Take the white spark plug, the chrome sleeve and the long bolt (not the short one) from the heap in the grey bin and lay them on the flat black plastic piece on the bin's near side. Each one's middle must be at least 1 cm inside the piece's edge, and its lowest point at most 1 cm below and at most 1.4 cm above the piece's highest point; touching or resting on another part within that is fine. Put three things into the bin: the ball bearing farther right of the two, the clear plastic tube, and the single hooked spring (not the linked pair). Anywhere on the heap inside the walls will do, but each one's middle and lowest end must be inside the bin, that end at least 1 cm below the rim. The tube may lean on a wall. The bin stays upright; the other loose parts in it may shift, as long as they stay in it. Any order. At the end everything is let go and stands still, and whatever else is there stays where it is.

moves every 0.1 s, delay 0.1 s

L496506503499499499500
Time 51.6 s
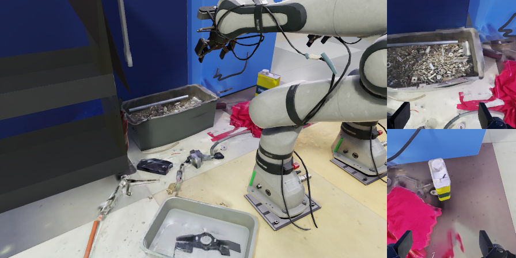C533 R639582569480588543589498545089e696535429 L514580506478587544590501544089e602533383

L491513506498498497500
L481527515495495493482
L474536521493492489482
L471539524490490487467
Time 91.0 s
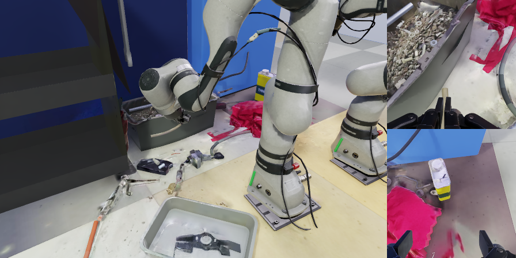C533 R639582569480588543589498545089e696535429 L486639493521578559591507458007e558506439

L498470527499492501493
L494472534499491501493
L489482542500490500493
L485488548500490500493
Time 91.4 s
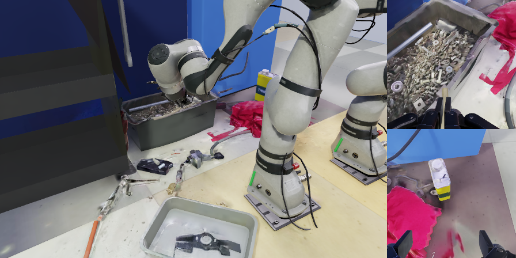C533 R639582569480588543589498545089e696535429 L485625505513579560595507470007e571505439

L480500551500490499493
L477506552500490497493
L474517549501490497493
L473523544502491497493
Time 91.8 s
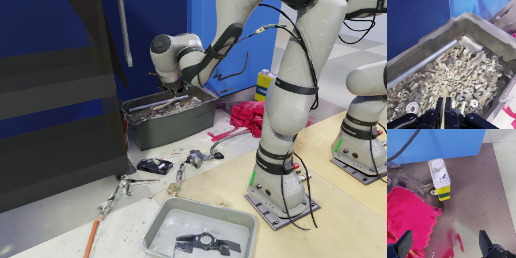C533 R639582569480588543589498545089e696535429 L477625525507579561599504484007e561506443

L476533536502492498493
L476538530501492498493
L481541519501494499493
L486541513501495499493
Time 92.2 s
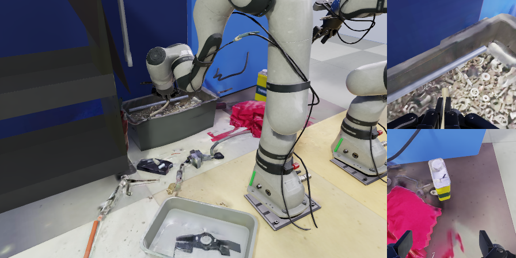C533 R639582569480588543589498545089e696535429 L468639539502578563600500496007e541512450

L492531506501497500493
L496522504
L499512503e494506508
L500510501e496504507
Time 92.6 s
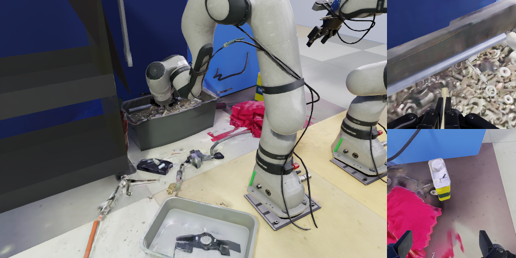C533 R639582569480588543589498545089e696535429 L465651540501577564600500499007e530517453

L500506502
L499504501
L498502501500499500514
L499501502500499500514
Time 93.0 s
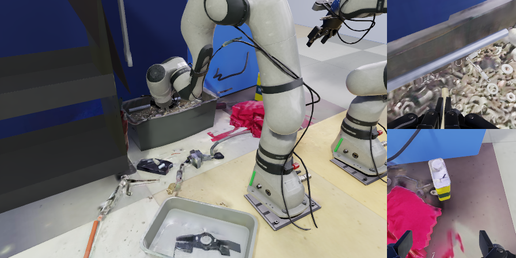C533 R639582569480588543589498545089e696535429 L465653541501577564600500499007e529518455

L499501502500499500514
L500501501500500500506
hold
hold
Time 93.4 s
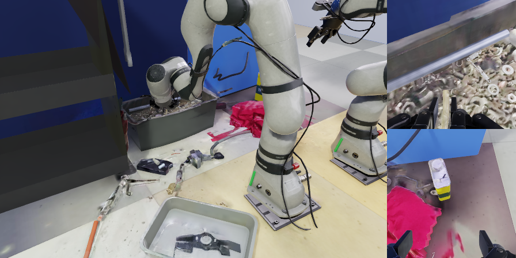C533 R639582569480588543589498545089e696535429 L465653541500577564600500500021e530518454

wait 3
L500493498
L500484495500499500500
L505478490493492493500
L510481487489488488500
L509488492490491490500
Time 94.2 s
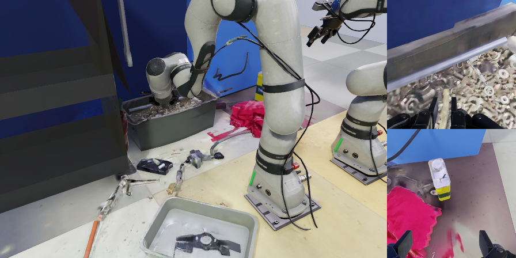C533 R639582569480588543589498545089e696535429 L465647538500580560600494507021e534515453

L508491492490490491508
L506497492491491492508
L509491493489489491506
L507492494492490493500
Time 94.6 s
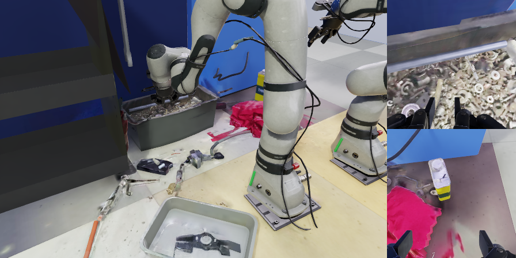C533 R639582569480588543589498545089e696535429 L469644536504587549596483523030e540512453

L508492491487487492508
L511493491485483490508
L508492492487487492507
L507490492487485493506
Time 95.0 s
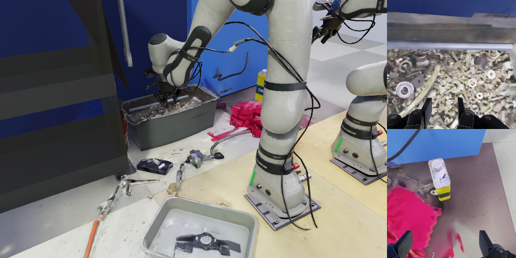C533 R639582569480588543589498545089e696535429 L472641533507594534586477545038e544511452

L510492489483480491506
L514488489479478492507
L513485490479477493500
L513488487481479496500
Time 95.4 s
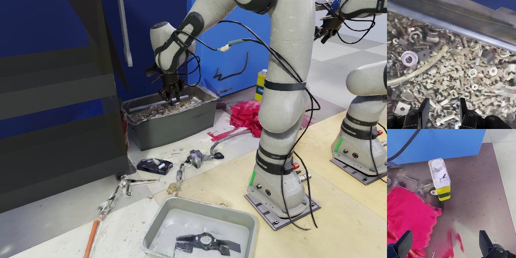C533 R639582569480588543589498545089e696535429 L477637529512598513565482574044e546510452

L513488489482481497500
L511490491487486498500
L508492493492491499500
L503498496497496500500
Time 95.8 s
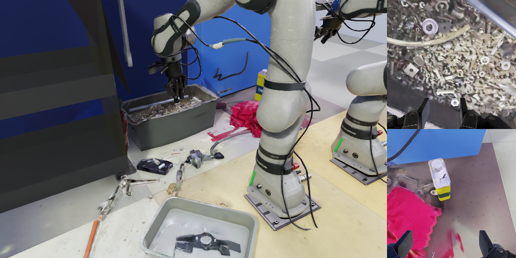C533 R639582569480588543589498545089e696535429 L482632525516599494544498590044e547510453

L502500498
hold
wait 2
L501505499
L502512499
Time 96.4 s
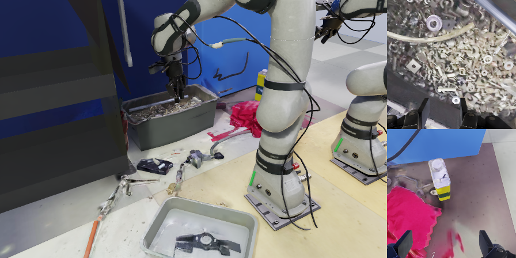C533 R639582569480588543589498545089e696535429 L483632524516598493543500590044e547510453

L502525500
L501533500
L501528500
L500517500
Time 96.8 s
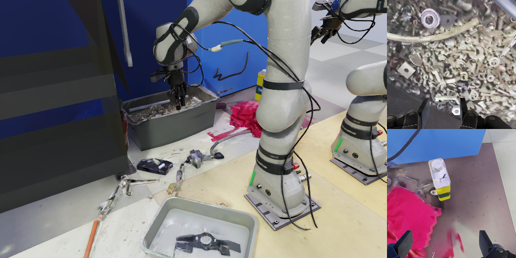C533 R639582569480588543589498545089e696535429 L484643524516598492543500590044e544512455

L500508501
L500508501
L500507501
L499503500
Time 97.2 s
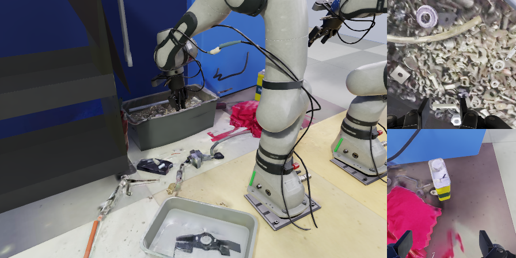C533 R639582569480588543589498545089e696535429 L485647524516598493543500590044e542513457

L499500500500500500460
L499499500500500500460
L499500501500500500460
L500500500500500500467
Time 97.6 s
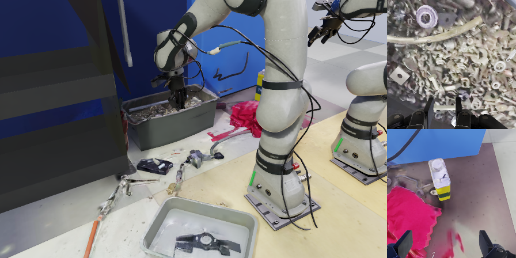C533 R639582569480588543589498545089e696535429 L484647524516598493543500590032e542513457

L501492499500500500468
L501483499500500500468
L502465496500503500490
L503456494501505500490
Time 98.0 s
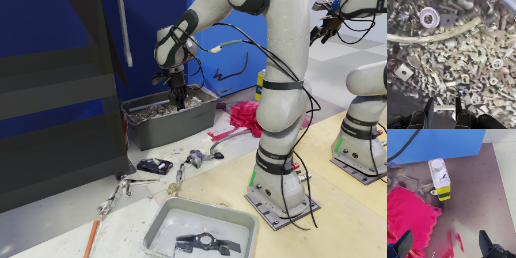C533 R639582569480588543589498545089e696535429 L484642523515599492544500590032e545512455

L501465490501507500490
L498480488501509500490
L498497493501505499490
L499499498
